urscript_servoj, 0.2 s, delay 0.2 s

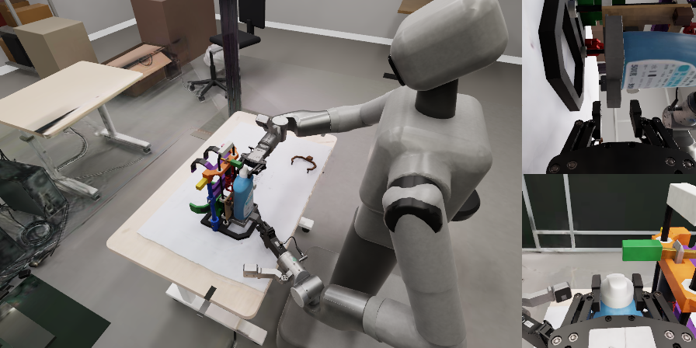R joints 37 32 -54 -81 47 -8 53, 419 60 248, 2 100 2, 100 -2 3, 31. L joints 31 15 12 -93 -87 16 -32, 345 104 62, 85 -52 0, -1 -2 100, 28. Camera 95 614 844, 32 -65 -69, -90 -44 0
servoj([0.6429, 0.5619, -0.9364, -1.4090, 0.8276, -0.1355, 0.9174]) # right
rq_move(142) # right
servoj([0.5327, 0.2680, 0.2026, -1.6259, -1.5157, 0.2860, -0.5645]) # left
rq_move(152) # left

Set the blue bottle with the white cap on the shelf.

servoj([0.6380, 0.5497, -0.9443, -1.3857, 0.8194, -0.1510, 0.9189]) # right
rq_move(255) # right
rq_move(151) # left
